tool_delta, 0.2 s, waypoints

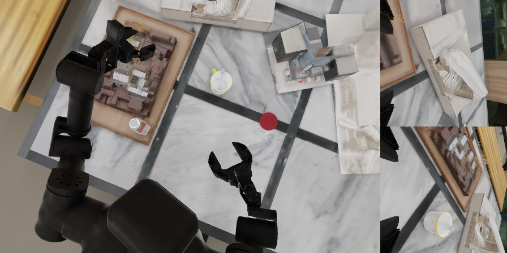R 122 904 28, -35 54 77, 91 0 41, 82. L -173 852 454, 54 54 64, 78 -3 -63, 82. Camera 1115, 0 99 11, 100 0 0

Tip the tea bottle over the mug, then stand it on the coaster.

R508440535516501491500
